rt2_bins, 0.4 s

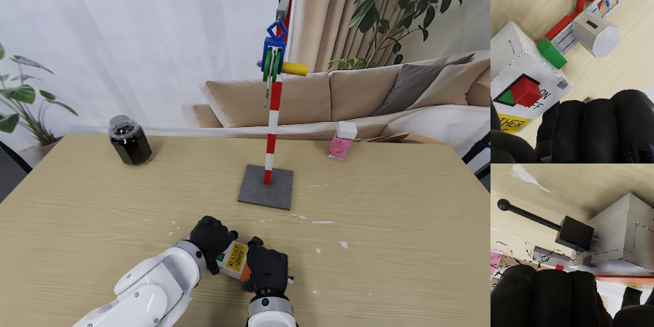R 355 -47 32, 38 32 -87, -90 35 -26, 75, tips -18 -83 212, 1 -189 207, -4 -128 129, 4 -129 100, 23 -132 101. L 391 73 47, 1 -1 -100, 94 -33 1, 68, tips -41 112 201, -23 200 197, -21 139 96, -6 135 87, 10 128 81. Camera 161 -12 621, 68 1 -74, 0 -100 -1

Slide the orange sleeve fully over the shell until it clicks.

0 127 128 130 122 130 128 172 128 128 128 128 128 128 128 128 128 128 128 128 128 128 128 130 131 128 128 127 128 10 121 123 127 120 136 128 128 128 128 128 128 128 128 128 128
